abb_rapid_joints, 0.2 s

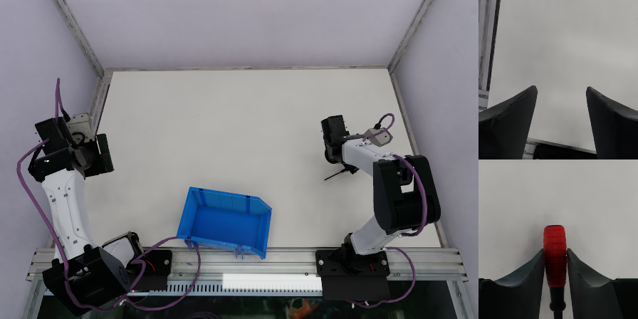R joints 9 92 46 -27 52 66, 304 -373 52, 31 -75 -58, -91 -40 3, 21. L joints 26 59 56 -50 8 11, 231 395 172, 59 13 -79, 21 -98 0, 49. Camera -177 -11 942, 48 2 -88, 1 -100 -2
T_ROB_R: MoveAbsJ [9.5,91.5,46.2,-27.5,52.2,66.1], vmax, fine, tool0;
T_ROB_R: g_MoveTo 21.5;
T_ROB_L: MoveAbsJ [25.9,58.6,55.7,-50.4,8.4,11.4], vmax, fine, tool0;
T_ROB_L: g_MoveTo 49.3;

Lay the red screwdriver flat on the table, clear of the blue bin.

T_ROB_R: MoveAbsJ [16.2,94.8,59.0,-31.2,45.4,58.3], vmax, fine, tool0;
T_ROB_R: g_MoveTo 0.0;
T_ROB_L: g_MoveTo 48.2;
